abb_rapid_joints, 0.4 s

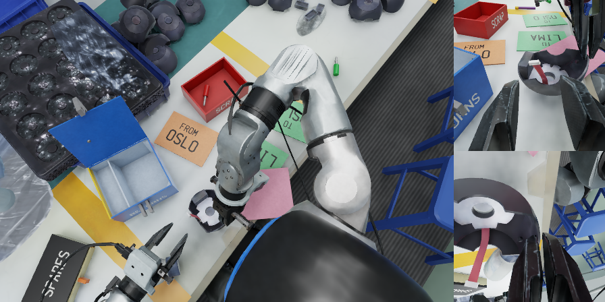R joints -86 -58 77 -41 -75 -56 7, 128 -23 92, -16 43 -89, -97 10 22, 3. L joints -58 84 -96 -14 -60 -34 -40, 193 51 109, 0 -97 -26, -100 0 1, 30. Camera 102 10 690, 18 -25 -95, -82 -57 0
T_ROB_R: MoveAbsJ [-86.4,-57.6,76.9,-41.4,-75.1,-56.2,6.5], vmax, fine, tool0;
T_ROB_R: g_MoveTo 2.8;
T_ROB_L: MoveAbsJ [-58.5,83.7,-95.7,-14.4,-59.6,-33.6,-39.5], vmax, fine, tool0;
T_ROB_L: g_MoveTo 30.1;

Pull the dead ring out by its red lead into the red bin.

T_ROB_R: g_MoveTo 0.0;
T_ROB_L: MoveAbsJ [-59.4,77.6,-95.6,-16.1,-56.3,-28.6,-32.4], vmax, fine, tool0;
T_ROB_L: g_MoveTo 30.4;
